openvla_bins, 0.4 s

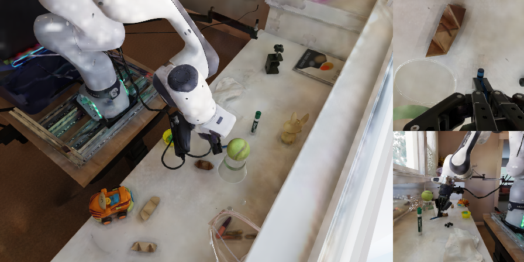R 72 51 826, 30 49 82, -21 -81 55, 6. Camera 745, 0 -57 -82

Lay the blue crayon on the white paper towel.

123 118 112 128 128 128 0
